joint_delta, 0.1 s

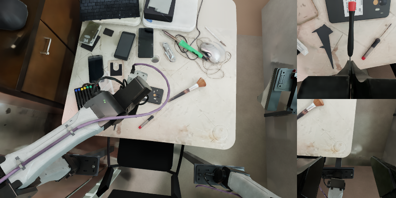R joints -10 85 110 -87 -5 -10, 274 -350 321, 48 0 -88, 3 -100 1, 87. L joints -46 95 76 -52 -10 -27, 251 73 128, 35 -11 -93, -29 -96 1, 1. Camera 157 -6 766, 20 2 -98, 7 -100 -1

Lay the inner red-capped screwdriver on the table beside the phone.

L465568542536509537499
